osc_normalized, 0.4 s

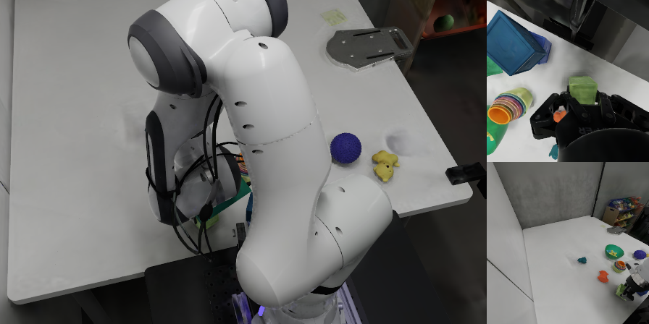R 330 127 57, 0 -1 -100, -38 93 -1, 55. Camera -293 183 1159, 56 -14 -82, -25 -97 0

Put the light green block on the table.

[0.002, 0.001, -0.116, -0.003, -0.004, 0.000, -0.77]
